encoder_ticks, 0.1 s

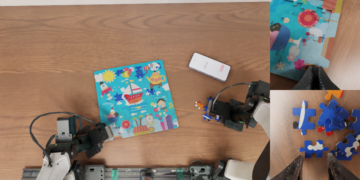R joints -22 87 35 -35 -11 -94, 213 -301 23, 12 16 -98, 95 -32 7, 33. L joints 2 55 4 -21 38 61, 138 157 20, 28 -60 -75, -90 -43 1, 0. Camera 27 30 890, 33 1 -95, 0 -100 -2
1801,3037,2442,1655,1919,976,33,2073,2672,2097,1804,2484,2741,0

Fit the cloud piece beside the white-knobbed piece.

1800,3057,2434,1675,1921,973,33,2077,2683,2089,1788,2457,2748,0
